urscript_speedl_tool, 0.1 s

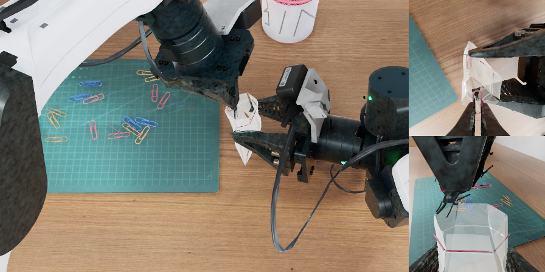R 36 645 389, -92 19 35, 36 2 93, 48. L 10 588 392, 36 93 -6, 86 -36 -37, 7. Camera 715, -3 87 50, 100 3 0

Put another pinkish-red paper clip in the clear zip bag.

speedl(in_tool([0.000, 0.000, 0.000, 0.00, 0.00, 0.00]), a=5) # right
rq_move(138) # right
speedl(in_tool([-0.002, 0.002, 0.013, 0.02, -0.03, -0.02]), a=5) # left
rq_move(248) # left
